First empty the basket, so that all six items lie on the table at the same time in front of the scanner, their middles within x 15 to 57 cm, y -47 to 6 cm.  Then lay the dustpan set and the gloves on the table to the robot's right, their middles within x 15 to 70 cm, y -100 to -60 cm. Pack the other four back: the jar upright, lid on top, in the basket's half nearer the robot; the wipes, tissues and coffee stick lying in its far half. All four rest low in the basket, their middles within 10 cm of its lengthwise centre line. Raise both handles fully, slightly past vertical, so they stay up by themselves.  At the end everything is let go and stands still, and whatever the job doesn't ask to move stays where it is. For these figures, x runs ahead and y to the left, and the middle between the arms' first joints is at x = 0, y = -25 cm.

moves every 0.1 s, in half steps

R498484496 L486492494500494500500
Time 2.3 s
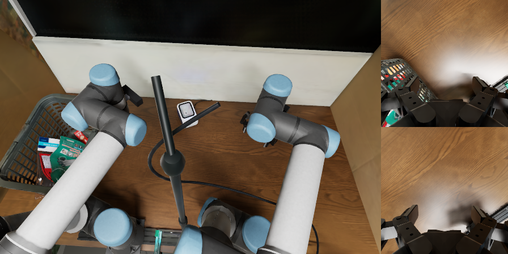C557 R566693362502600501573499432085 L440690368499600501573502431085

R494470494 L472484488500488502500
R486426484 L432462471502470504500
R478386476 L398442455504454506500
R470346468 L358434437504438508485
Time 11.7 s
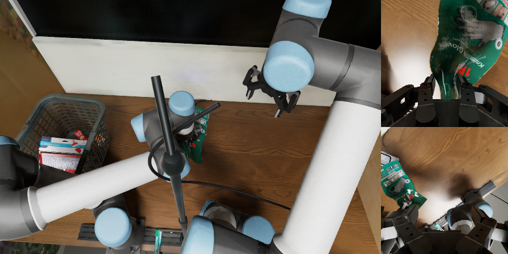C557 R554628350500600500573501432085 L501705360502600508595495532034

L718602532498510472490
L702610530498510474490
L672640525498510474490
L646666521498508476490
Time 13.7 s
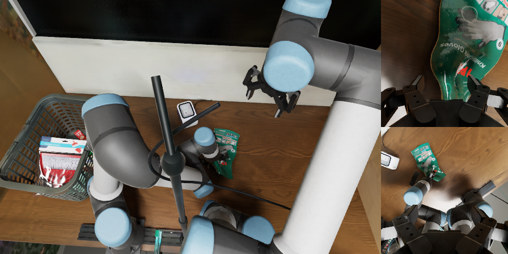C557 R554628350500600500573501432085 L536761366526597504593474525070

hold
hold
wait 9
L498480500
L492462498
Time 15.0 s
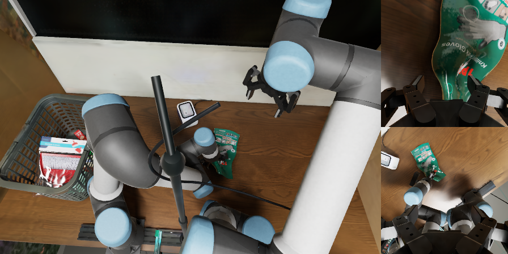C557 R554628350500600500573501432085 L536761365526597504593474525070

L482412496
L474366496500502500500
L476322496500504502500
L482290498498506502500
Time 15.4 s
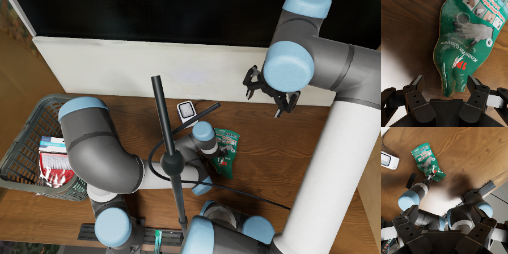C557 R554628350500600500573501432085 L533748365525597504594475524070

L486270498498508504482
L490258500496510504482
L476256496496512504482
L460258494496512506490
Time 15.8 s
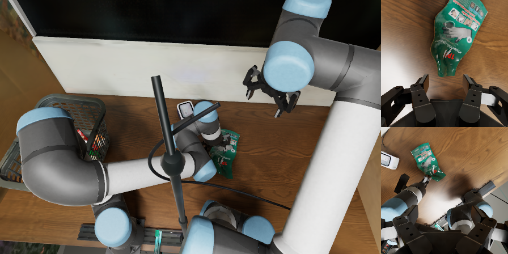C557 R554628350500600500573501432085 L532720365523597501595477521053

L428286489496514506500
L400312485496514506500
L358352479496514506500
L322384473496516508500
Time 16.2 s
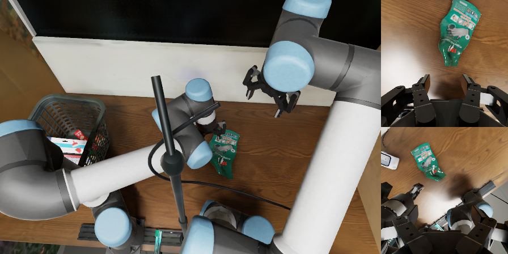C557 R554628350500600500573501432085 L521697363520598498597480515052

L294422470496516508500
L274450466496516508500
L264472464496516508500
L258488462496514508500
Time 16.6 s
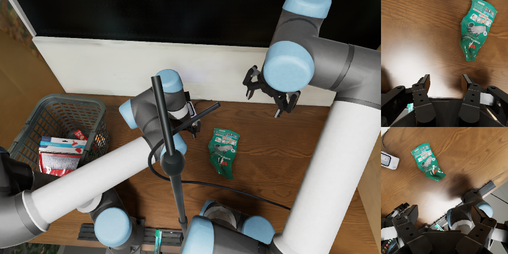C557 R554628350500600500573501432085 L496690360517599496598484509052

L256496460496514508500
L254500460496514508500
L254502458496514508500
L254502458496514508500
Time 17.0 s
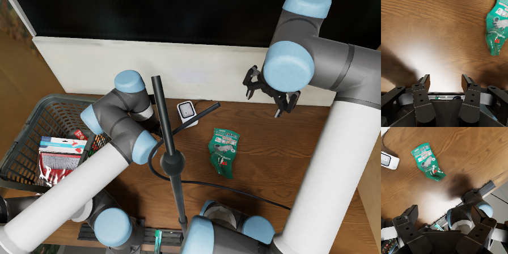C557 R554628350500600500573501432085 L466689356513599494599487503052

L254502458496514508500
L256502456496514508500
L256502456494514508500
L256502456494514508500
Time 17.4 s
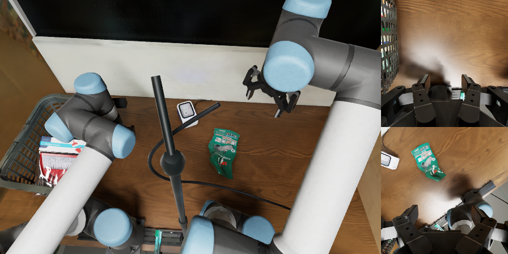C557 R554628350500600500573501432085 L437689351509599491600491498052

L254500456496516508500
L254500456496516508500
L254498456496516508500
L254498456496514508500
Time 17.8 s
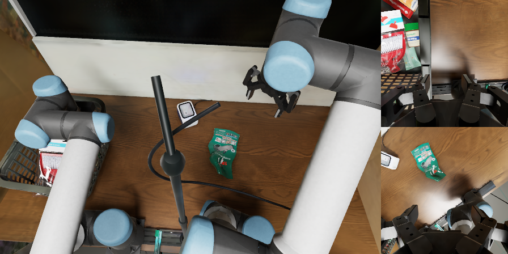C557 R554628350500600500573501432085 L408690347505599489599494491052

L254506458496514508500
L254512458496516508500
L274530462496516508500
L294546464496516508500
